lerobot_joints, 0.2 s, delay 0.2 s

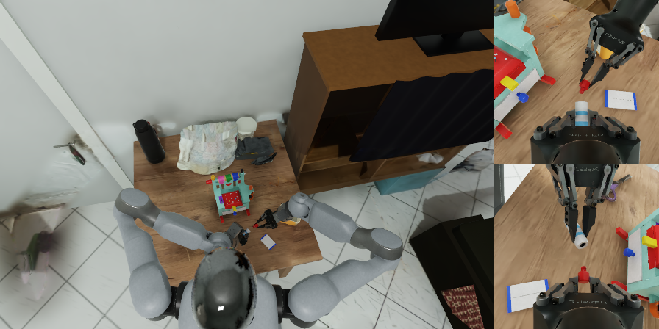R joints 8 32 -72 105 16 1 -46, 382 -98 68, -2 58 -82, 84 45 30, 18. L joints -15 -58 88 -129 -114 8 -60, 338 -46 88, 45 -37 -82, -64 -77 -1, 20. Camera -81 -37 1403, 52 0 -86, 3 -100 2
{"right_j1.pos": 8.4, "right_j2.pos": 32.4, "right_j3.pos": -71.9, "right_j4.pos": 104.9, "right_j5.pos": 15.5, "right_j6.pos": 1.1, "right_j7.pos": -46.3, "right_grip.pos": 18, "left_j1.pos": -15.2, "left_j2.pos": -57.8, "left_j3.pos": 88.1, "left_j4.pos": -129.3, "left_j5.pos": -113.8, "left_j6.pos": 7.5, "left_j7.pos": -60.1, "left_grip.pos": 19}

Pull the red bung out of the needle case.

{"right_j1.pos": 1.9, "right_j2.pos": 31.4, "right_j3.pos": -64.7, "right_j4.pos": 104.8, "right_j5.pos": 36.7, "right_j6.pos": -24.3, "right_j7.pos": -44.3, "right_grip.pos": 0, "left_j1.pos": -15.2, "left_j2.pos": -57.8, "left_j3.pos": 88.1, "left_j4.pos": -129.2, "left_j5.pos": -113.8, "left_j6.pos": 7.5, "left_j7.pos": -60.1, "left_grip.pos": 0}
